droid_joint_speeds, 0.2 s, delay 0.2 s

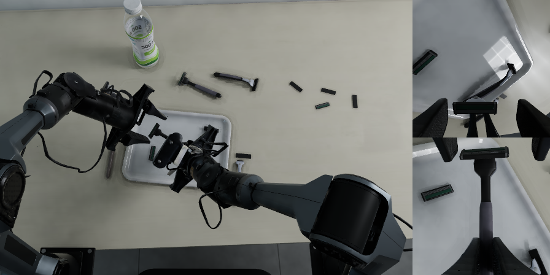R joints 61 109 -53 -85 19 80, 271 39 62, 58 34 -74, 76 -56 33, 12. L joints -9 106 -60 -50 55 -21, 312 111 101, 0 -61 -79, 67 -59 45, 64. Camera -6 -13 863, 36 0 -93, -2 -100 -1

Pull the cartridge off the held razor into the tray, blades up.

[0.00, 0.01, 0.00, -0.01, 0.00, 0.01, 1.00, 0.00, 0.00, 0.00, 0.00, 0.00, -0.01, 0.36]
